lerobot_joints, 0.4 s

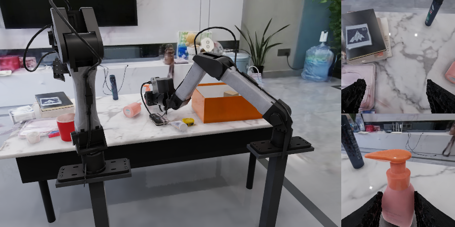R joints 40 149 93 48 21 6, 547 63 42, 94 30 -15, 30 -95 -3, 41. L joints 15 74 62 -34 10 10, 364 377 202, 70 0 -71, 0 -100 1, 79. Camera -694 234 456, 90 -20 -38, -22 -97 -1
{"right_j1.pos": 39.6, "right_j2.pos": 149.2, "right_j3.pos": 92.5, "right_j4.pos": 48.0, "right_j5.pos": 21.4, "right_j6.pos": 5.5, "right_grip.pos": 44, "left_j1.pos": 15.0, "left_j2.pos": 74.1, "left_j3.pos": 62.1, "left_j4.pos": -33.7, "left_j5.pos": 10.4, "left_j6.pos": 10.1, "left_grip.pos": 84}

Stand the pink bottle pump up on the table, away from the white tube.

{"right_j1.pos": 39.4, "right_j2.pos": 149.2, "right_j3.pos": 92.5, "right_j4.pos": 48.0, "right_j5.pos": 20.7, "right_j6.pos": 5.4, "right_grip.pos": 65, "left_j1.pos": 15.0, "left_j2.pos": 74.1, "left_j3.pos": 62.1, "left_j4.pos": -33.7, "left_j5.pos": 10.4, "left_j6.pos": 10.1, "left_grip.pos": 61}
